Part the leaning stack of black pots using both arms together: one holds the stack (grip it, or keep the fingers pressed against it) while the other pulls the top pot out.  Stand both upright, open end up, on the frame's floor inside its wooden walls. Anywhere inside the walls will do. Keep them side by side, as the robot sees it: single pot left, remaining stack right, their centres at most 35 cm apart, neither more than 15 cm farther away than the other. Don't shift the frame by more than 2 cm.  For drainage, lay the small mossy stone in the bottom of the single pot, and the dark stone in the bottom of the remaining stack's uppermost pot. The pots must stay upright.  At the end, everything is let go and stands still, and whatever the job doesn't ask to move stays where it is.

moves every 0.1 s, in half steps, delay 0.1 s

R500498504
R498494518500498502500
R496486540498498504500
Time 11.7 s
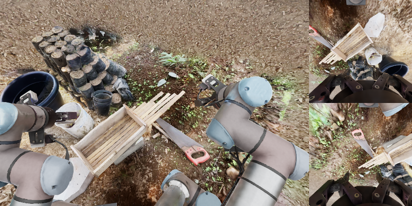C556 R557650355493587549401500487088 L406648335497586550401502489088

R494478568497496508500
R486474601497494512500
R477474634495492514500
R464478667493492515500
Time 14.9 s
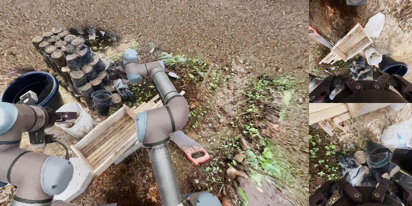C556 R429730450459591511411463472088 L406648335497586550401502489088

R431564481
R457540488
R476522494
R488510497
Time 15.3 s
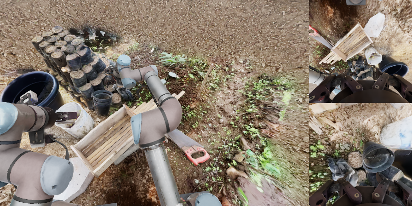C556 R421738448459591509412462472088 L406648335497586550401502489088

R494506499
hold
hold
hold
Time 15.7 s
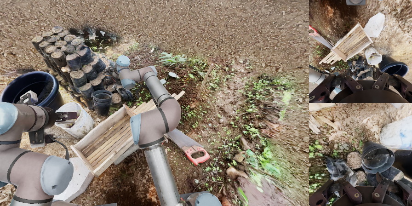C556 R420739448458591509412462472088 L406648335497586550401502489088

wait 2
L501502508
L503510530498502502500
L508522563496504504500
L510540603493508505500
L512562646491510507500
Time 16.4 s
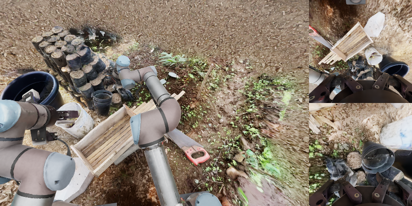C556 R420739448458591509412462472088 L407650340496587549401501490088

L513590682489514509500
L510622710489516511500
L506656730487518511500
L503630681489514509500
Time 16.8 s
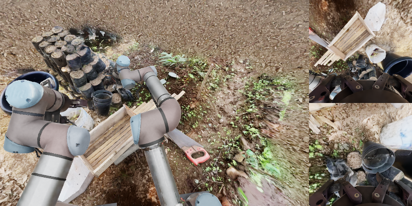C556 R420739448458591509412462472088 L408662362495589545400497496087

L497658683489514509500
L491686682487516509500
L490654644489512507500
L484686649489514507500
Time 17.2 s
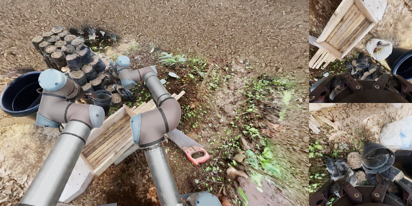C556 R420739448458591509412462472088 L408681384495591541400493502087

L478712645487516507500
L481674611491512505500
L478700608489514505500
L473712598489514505500
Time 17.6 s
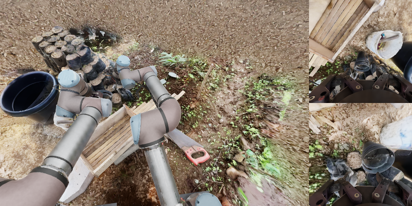C556 R420739448458591509412462472088 L405703400494593537401491508087

L469726591489514505500
L469722577489514505500
L472696560492512503500
L478650540494508503500
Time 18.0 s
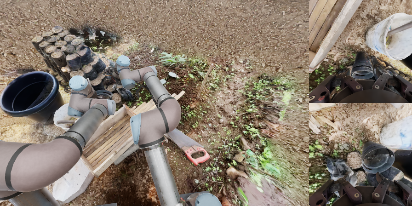C556 R420739448458591509412462472088 L402729410494594533402489514087

L486598525496506502500
L493556513
L495528508
L498514504
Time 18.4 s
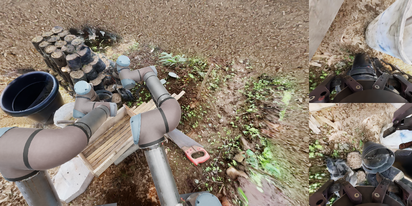C556 R420739448458591509412462472088 L400741413494595531402489517087

L500506504
hold
hold
hold
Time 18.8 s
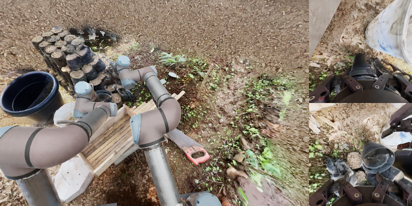C556 R420739448458591509412462472087 L400742413495595531402489517087

hold
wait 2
L500502500500500500460
L500506502500500500460
L500508504500500500460
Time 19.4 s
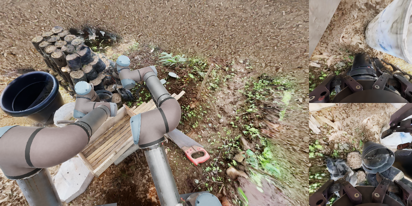C556 R420739448458591509412462472087 L400742413495595531402489517087

L500512504
L499512506500500500460
L500512504500500500474
L500510504500500500489
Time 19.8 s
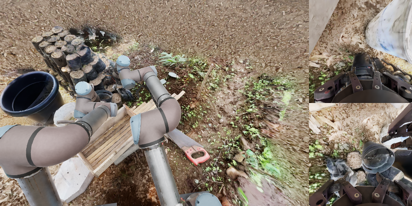C556 R420739448458591509412462472087 L400743414495595531402489517047

L500510504500500500492
L500508504
L500508504
L502508504
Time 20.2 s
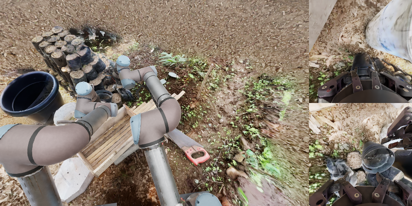C556 R420739448458591509412462472087 L400744415495595531402489517039

L502508504
L502506504
L500506504
L500506502
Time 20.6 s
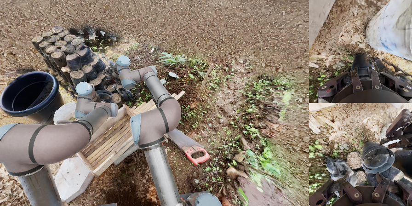C556 R420739448458591509412462472087 L400745415495595531402489517039

L500508502
L500508502
L502508504
L502508504
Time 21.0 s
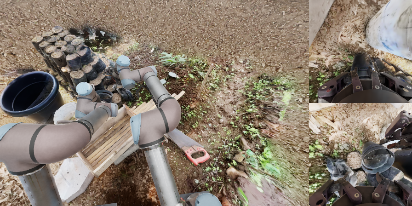C556 R420739448458591509412462472087 L400746415495595531402489517039

L502506502
L500504502
hold
hold
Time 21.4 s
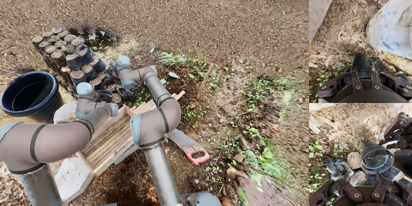C556 R420739448458591509412462472087 L400746416495595532402489517040

hold
R499510494500500500460
R497520488498500500460
R494530481498500500460
R494538477
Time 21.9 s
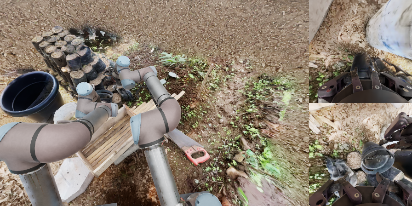C556 R420740447458591509412462472073 L400746416495595531402489517039

R494532481498500500462
R494532481498500500478
R494532479498500500488
R494536477498500502488
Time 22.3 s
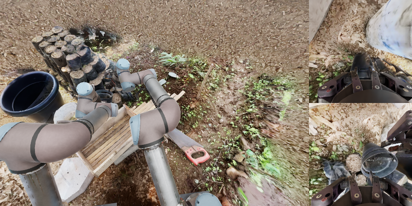C556 R419744445458591508412462472037 L400746416495595531402489517039

R494540475
R494534481
R495522485
R497512492
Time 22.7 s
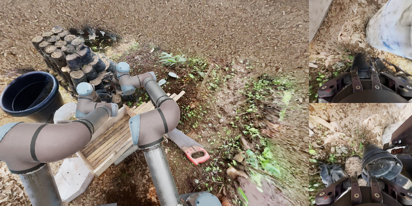C556 R419748442458590507412461472035 L400746416495595531402489517039

R499506494500500500465
R500502496500500500465
R500500498500500500465
hold
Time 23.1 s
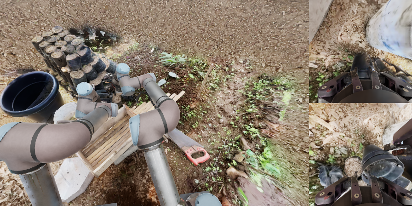C556 R418749442458590507412461472021 L400746416495595531402489517039

R500496500500500500480
R500496500500500500495
R503486506
R505476511
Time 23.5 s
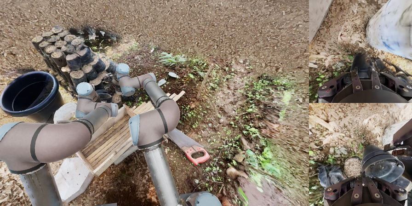C556 R418749442458590507412461472003 L400746416495595531402489517040

R509466515
R510458521
R510456521
R510454521
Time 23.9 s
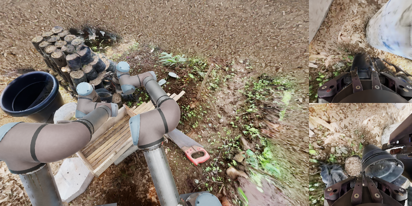C556 R419745443458590507412461473003 L400746416495595531402489517040

R510454521
R508462519
R508462519
R508462519
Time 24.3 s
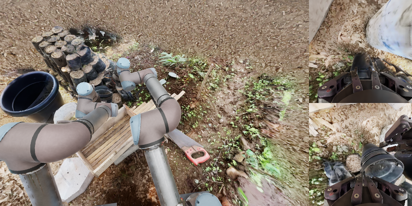C556 R420740445458590507412461473002 L400746416495595531402489517040

R508458519
R508456521
R508456521
R510454521
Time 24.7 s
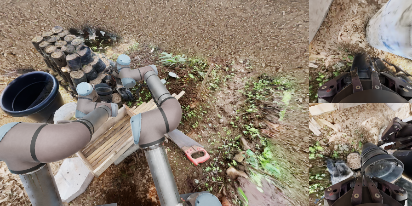C556 R421735447458590507412461473002 L400746416495595531402489517040

R510456521
R508466517
R508468519
R508470519
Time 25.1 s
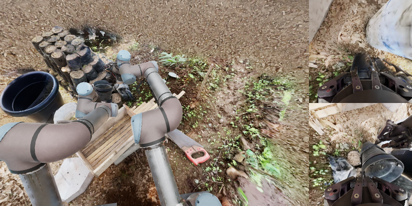C556 R422729450458590507412461472002 L400746416495595531402489517040

R508468519
R510464521
R510464521
R510462521
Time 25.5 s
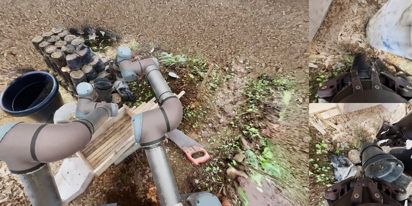C556 R423725452458590507412461472002 L400746416495595531402489517040

R510462521
R508470517
R505482513
R503492508
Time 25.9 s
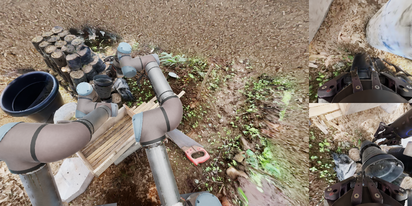C556 R424720454458590507412461472002 L400746416495595531402489517040

R502500504
R502504502
R502506502
R502506502
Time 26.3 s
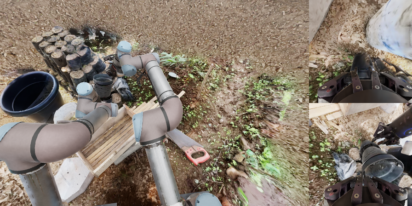C556 R424719454458590507412461472002 L400746416495595531402489517040

R502504502
hold
hold
hold
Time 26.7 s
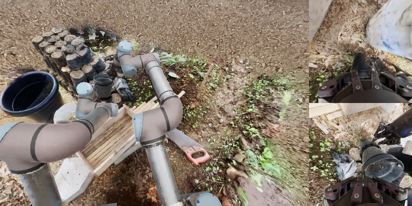C556 R424720455458590507412461473002 L400746416495595531402489517040

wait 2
R508490501502500498498
R529466507510500497498
R563432510523500492498
R601392512537500489498
R636364505548500484498
R659350493552500481498
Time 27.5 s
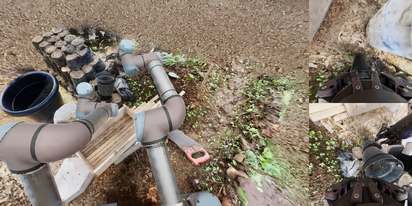C556 R432712456461591516411467469002 L400746416495595531402489517040

R665350478552500479498
R654366468548502480498
R624396468538502484498
R585430474525502488498
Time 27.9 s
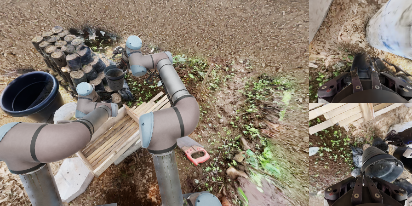C556 R451695454468588535409481463002 L400746416495595531402489517040

R552458483515500493498
R527476491508500497498
R513486495
R506490497
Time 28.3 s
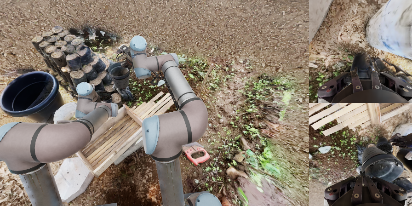C556 R457691452471587540408486463002 L400746416495595531402489517040

R502492498
R502494498
hold
hold
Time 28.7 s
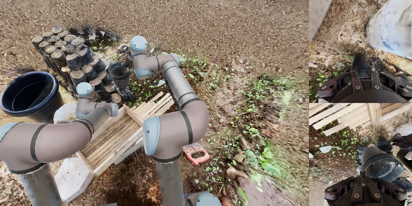C556 R458690452471586541408487463002 L400746416495595531402489517040

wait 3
L494488495500498500500
L479452486502492498500
L455400468502486496500
L425338443505476494500
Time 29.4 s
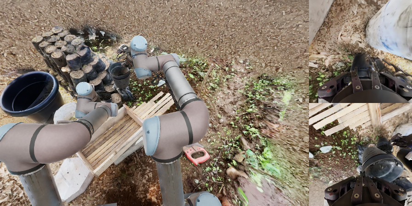C556 R458689452471586541408487463002 L399743415494595532402489516040

L400278408507468491500
L415312418505472492500
L403278382507466491500
L429336407505474492500
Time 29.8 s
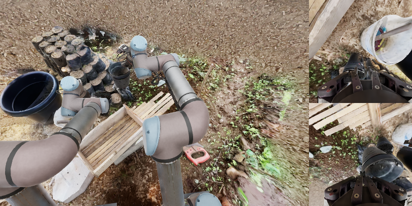C556 R458689452471586541408487463002 L388720406494594533400492504040

L415296363507466491500
L407264316509460491500
L425304340507466493500
L423282294509460491500
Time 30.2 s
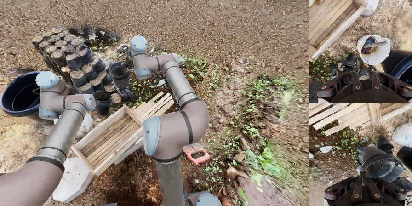C556 R458690452471586541408487463002 L378694389492593535401496489040

L447344340507472493500
L447326296509466491500
L463372342507474493500
L467356296509468491500
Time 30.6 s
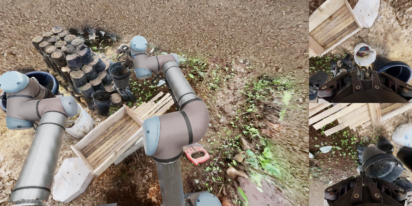C556 R458690452471586541408487463002 L371673367490592537403499476040

L476352263509464491500
L485384302507470493500
L492388284507468493500
L502404291507470493500
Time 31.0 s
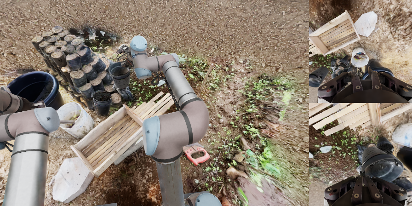C556 R458690452471586541408487463002 L368657342488592539407504463040

L509418304507472493500
L511438340507478495500
L510460390504484496500
L506478434502490498500
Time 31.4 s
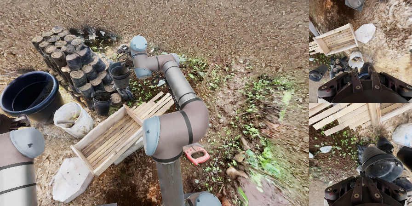C556 R458690452471586541408487463002 L369647321486591540412507454040

L503490466
L502496484
L501498492
hold
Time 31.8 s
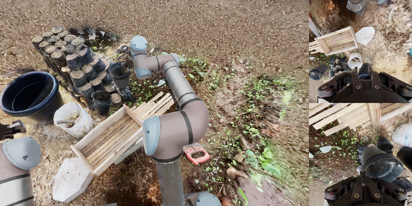C556 R458690452471586541408487463002 L369646316486591540413508452040

hold
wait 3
R493498489
R474494459
R448486415500500498498
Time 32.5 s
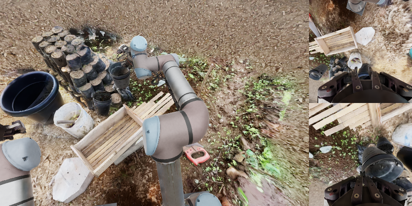C556 R457690451471587541408486463002 L369646316486591540413508451040

R421478358502500496498
R400474302
R389474248505500494498
R413478291
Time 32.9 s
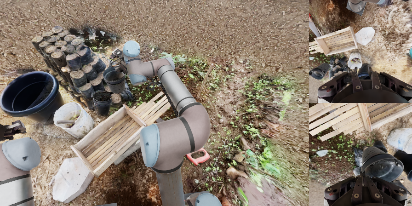C556 R447687433472587541408488463002 L369646316486591540413508451040

R418482259505500494498
R431488232506500497498
R448492282
R459498251506500497498
